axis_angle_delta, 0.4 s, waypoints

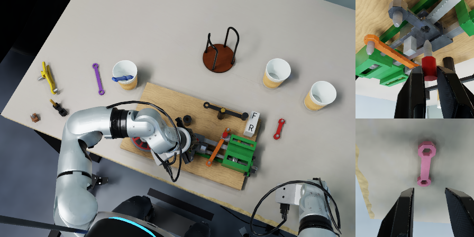R 281 -342 56, 9 -33 -94, 97 23 1, 27. L 288 7 103, 39 -32 -87, 63 77 0, 12. Camera 61 -52 944, 30 14 -94, 43 -90 0

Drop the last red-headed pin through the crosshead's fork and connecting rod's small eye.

right position: 0.0 0.0 0.0
left position: -0.3 -0.1 -0.3; rotation: 0.05 0.99 0.10 1.0; gripper: 0.0
